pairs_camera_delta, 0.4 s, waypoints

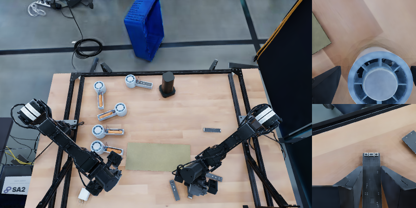R 163 400 939, -18 86 47, -95 -28 14, 19. L -209 330 945, 18 50 85, -53 77 -34, 79. Camera 1035, 0 -42 -91

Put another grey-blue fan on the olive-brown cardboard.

R: position x=+0 y=+0 z=+0 rotation rx=-0.3 ry=-0.3 rz=-0.2 grip=-14 | L: position x=-1 y=+0 z=+1 rotation rx=-0.4 ry=-0.3 rz=+0.5 grip=-36
